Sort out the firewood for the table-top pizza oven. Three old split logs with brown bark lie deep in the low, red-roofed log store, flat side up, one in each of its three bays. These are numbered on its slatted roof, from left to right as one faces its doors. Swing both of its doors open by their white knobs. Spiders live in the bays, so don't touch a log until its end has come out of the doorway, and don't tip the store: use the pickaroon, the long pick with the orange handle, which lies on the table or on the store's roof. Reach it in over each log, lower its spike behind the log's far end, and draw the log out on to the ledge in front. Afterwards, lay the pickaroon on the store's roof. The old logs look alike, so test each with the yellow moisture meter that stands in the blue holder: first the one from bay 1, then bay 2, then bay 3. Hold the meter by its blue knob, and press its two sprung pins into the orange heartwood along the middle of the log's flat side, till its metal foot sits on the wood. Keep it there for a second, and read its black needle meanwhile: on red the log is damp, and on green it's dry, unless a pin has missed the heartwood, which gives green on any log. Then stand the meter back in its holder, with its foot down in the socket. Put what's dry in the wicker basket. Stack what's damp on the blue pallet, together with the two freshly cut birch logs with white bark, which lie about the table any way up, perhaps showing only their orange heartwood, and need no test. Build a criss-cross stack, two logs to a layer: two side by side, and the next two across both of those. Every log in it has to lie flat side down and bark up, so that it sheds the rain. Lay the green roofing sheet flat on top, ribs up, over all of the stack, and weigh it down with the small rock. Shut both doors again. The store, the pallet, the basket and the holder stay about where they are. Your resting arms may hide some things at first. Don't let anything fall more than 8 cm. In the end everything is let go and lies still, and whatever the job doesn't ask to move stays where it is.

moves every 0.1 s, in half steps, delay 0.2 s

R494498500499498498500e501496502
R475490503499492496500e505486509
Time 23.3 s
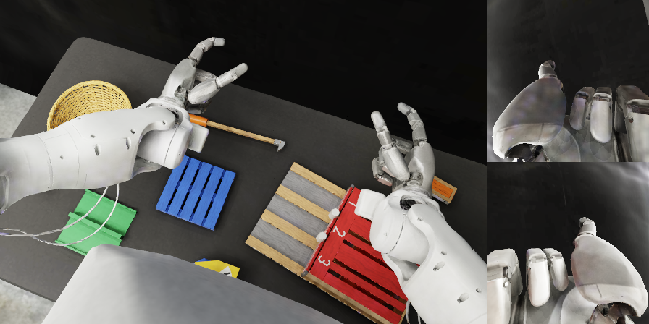C569 R561662334445489583437440451095e585623213 L493665365592508538463545581095e408613284

R453480505495486491500e509472518
R437476503491480488500e513458523
R428476496489476483500e516446526
R430480486487476477500e516436526
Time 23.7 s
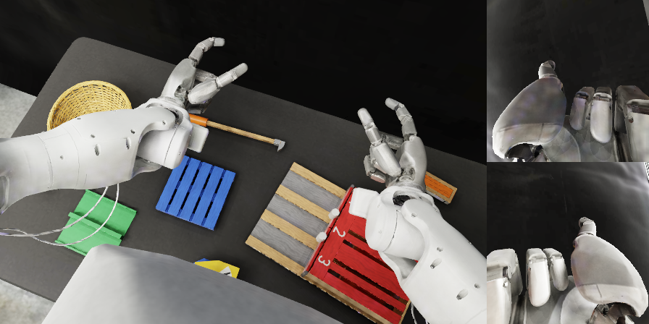C569 R553659334438494579439441448095e586619215 L493665365592508538463545581095e408613284

R441486475484476474500e517428523
R456498463481478473500e517422517
R476506454480482471500e515418511
R497512448478488470500e513418506
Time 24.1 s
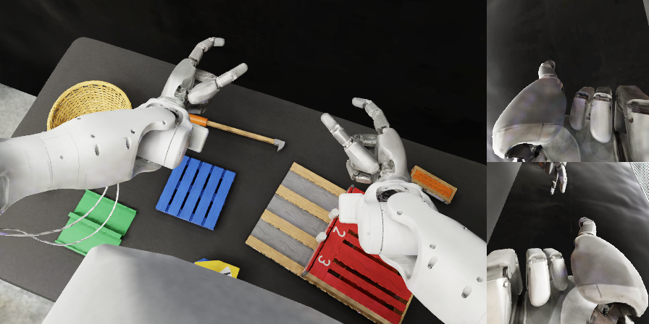C569 R539657330426515565439445443095e590606220 L493665365592508538463545581095e408613284

R516516442478492470500e510420498
R530516444481496473500e508428493
R538512447483500477500e506436489
R538510453484502480500e504448488
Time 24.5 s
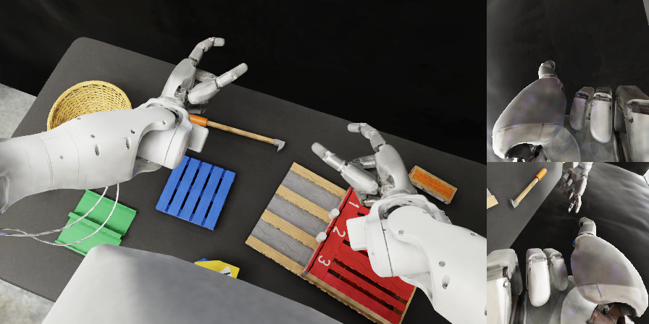C569 R538661317426541554433449446095e592589221 L493665365592508538463545581095e408613284

R530506465488502485500e503462490
R519504478493502492500e502478493
R509502495e501494497
hold
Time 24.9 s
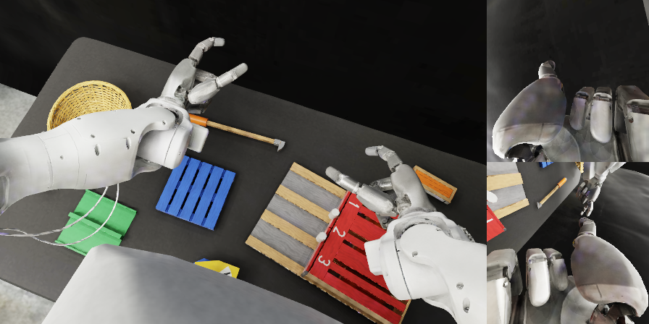C569 R545663308433556549426453452095e593579219 L493665365592508538463545581095e408613284

hold
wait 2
R492502497497498499500e498496505
R467506493492492495500e485486523
R439512487485484489500e468472544
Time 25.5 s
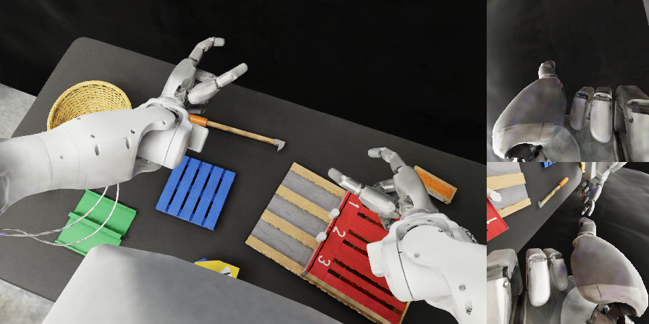C569 R545663308433557549426453452095e593578220 L493665365592508538463545581095e408613284

R422518476478478483500e451458562
R419524462472476477500e434446568
R429530450469474469500e418440570
R452530441470474460500e405436564
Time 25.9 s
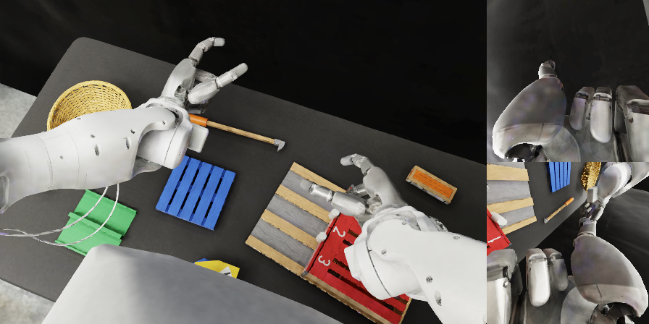C569 R530667302436571528427454450095e582569231 L493665365592508538463545581095e408613284

R475528435470478454500e395436555
R502524437473482451500e392442543
R522514446478486453500e400452530
R530506456484490457500e411462519
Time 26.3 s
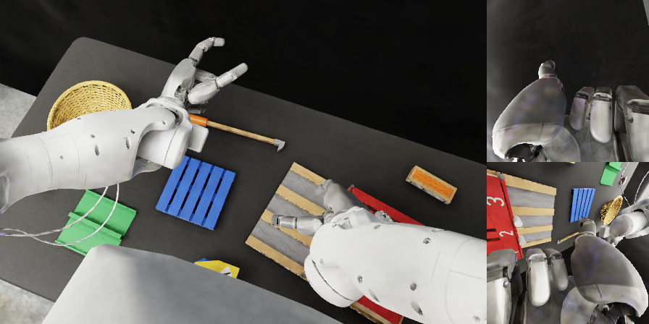C569 R525674289461592501422467447095e563557242 L493665365592508538463545581095e408613284

R531500469489494466500e431474511
R521498481495498481500e459484505
R508500493500500494500e484494502
hold
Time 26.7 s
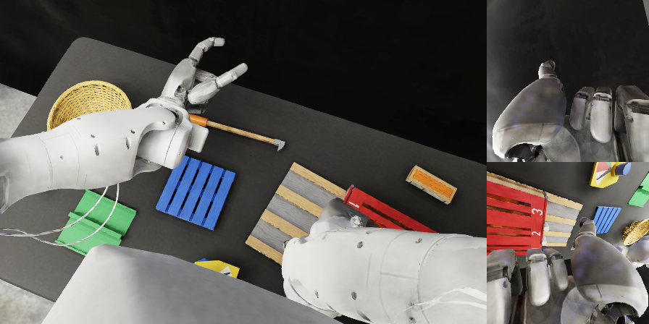C569 R531674281485598490418482445095e548551245 L493665365592508538463545581095e408613284

hold
hold
hold
R502510499500500500460
R506518500500500500460
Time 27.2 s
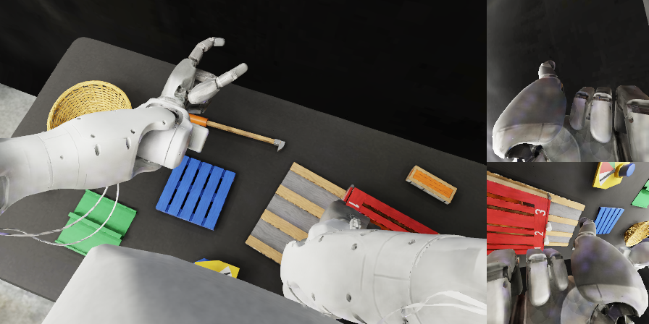C569 R531674281485598491418483445095e547551246 L493665365592508538463545581095e408613284

R508522499498500501462
R508524499500498500480
R507526497500498500492e492518512
R506524498
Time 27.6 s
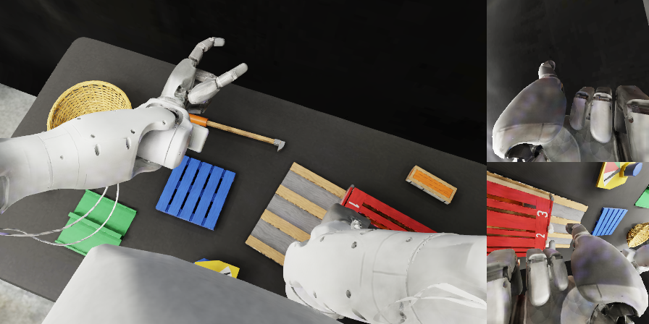C569 R532678281485598491418482445035e547553247 L493665365592508538463545581095e408613284

R506524498
R508524499
R508524499
R506522498
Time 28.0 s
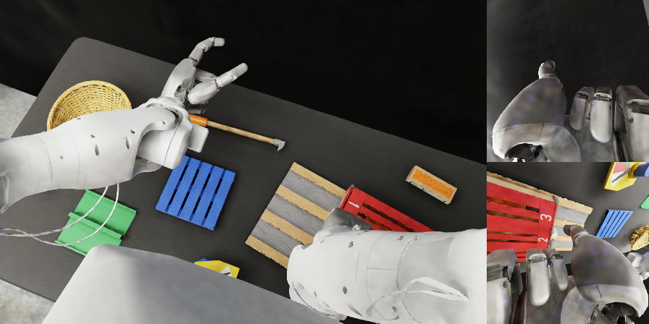C569 R534683281485598490418482445030e546557249 L493665365592508538463545581095e408613284

R502520499
R500516500
R496512501500498500500
R494512502500494500500
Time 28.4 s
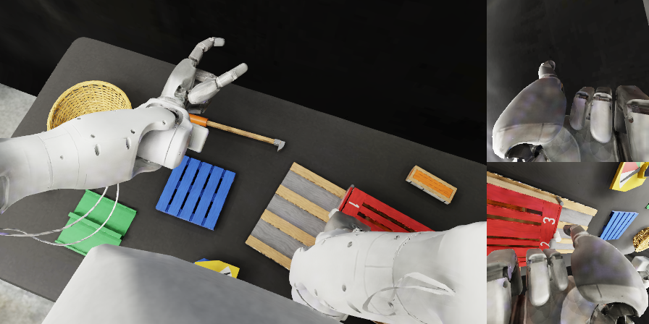C569 R535688281485598490418482445030e547561251 L493665365592508538463545581095e408613284

R488506507500486500500
R480502510500480500500
R478502510500478500500
R479502508500478500500e506506500
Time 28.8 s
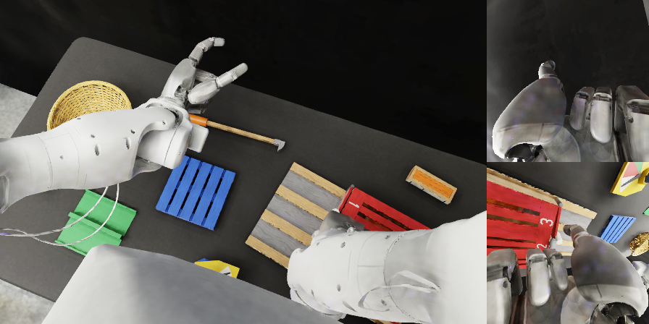C569 R532690282486598489424482438030e546563252 L493665365592508538463545581095e408613284

R481502505500476500500e513506499
R484502504500478500500
R482502503500478500500
R481502501500478500500
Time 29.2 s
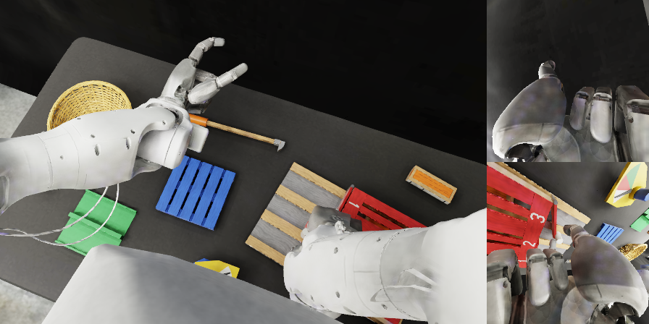C569 R528690283488598487436482426030e545564252 L493665365592508538463545581095e408613284

R483502500500478500500e513506499
R483502500500476500500e519508499
R484502498500478500500
R481500496500478500500
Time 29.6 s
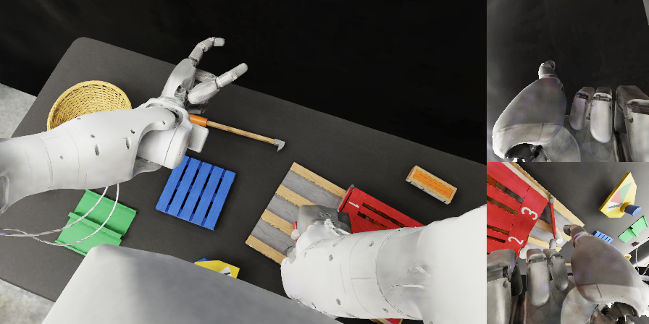C569 R524691283491598485449483416030e544564252 L493665365592508538463545581095e408613284

R481500495500478500500
R483500494500478500500e518506497
R482500492500476500500e526508496
R486500492500478500500
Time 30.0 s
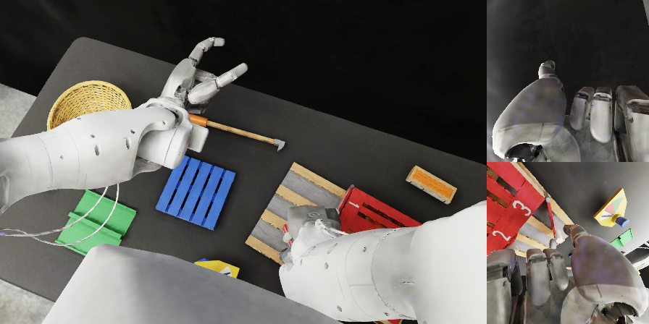C569 R521691282493598484462483409030e544564253 L493665365592508538463545581095e408613284

R486500490500478500500
R485500489500478500500
R484500487500478500500e524508495
R485500489500478500500e533510496
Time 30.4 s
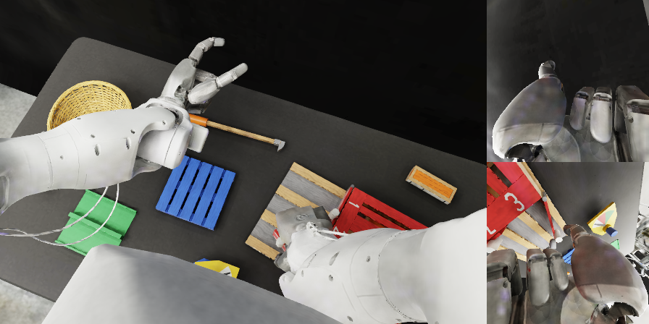C569 R517691280496598483480483404030e546565252 L493665365592508538463545581095e408613284

R489500487500480500500
R488500485500476500500
R490500485500476500500e520506497
R490500485500478500500e530510495
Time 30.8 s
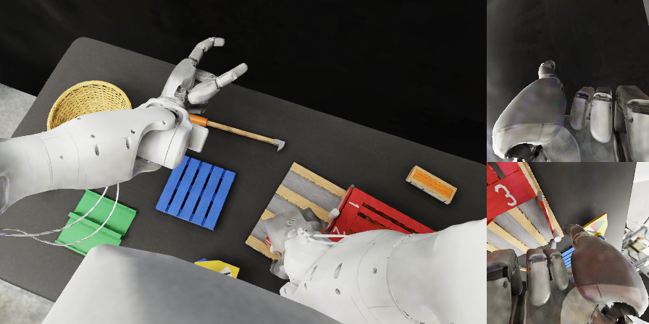C569 R514691277499599483497483402030e549565252 L493665365592508538463545581095e408613284

R492500484500480500500
R493500481500478500500
R493500481500478500500e521506494
R495500482500478500500e529510493
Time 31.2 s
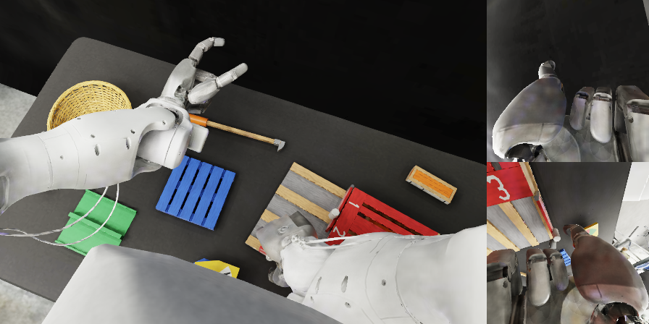C569 R512691274502599483514483402030e552566251 L493665365592508538463545581095e408613284

R497500482500478500500
R497500480499478498500
R499500481500478500500e523506493
R501500480500478500500e534510489
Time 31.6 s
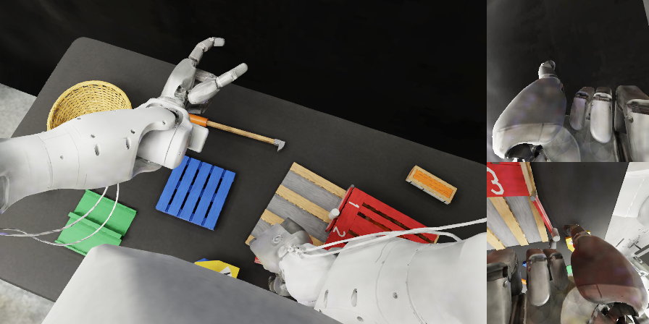C569 R511691270505598484530483406030e555567250 L493665365592508538463545581095e408613284

R503502480500478500500
R502502482500478500500
R501500491500488500500
R503498490500488500500e528508489
